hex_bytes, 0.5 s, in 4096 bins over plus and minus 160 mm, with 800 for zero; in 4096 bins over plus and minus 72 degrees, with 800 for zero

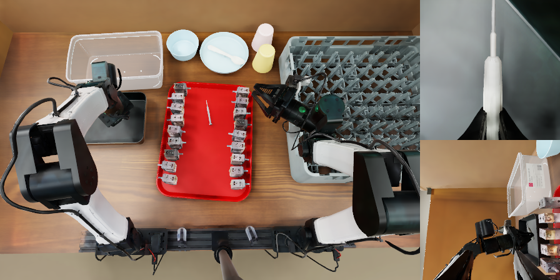R 130 583 330, -83 2 56, 1 100 -2, 34. L -305 747 333, -19 96 20, 69 -2 72, 10. Camera 787, 0 95 31, 100 0 0

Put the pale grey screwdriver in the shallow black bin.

800800800800800800A227FA8088357FA803806FFF
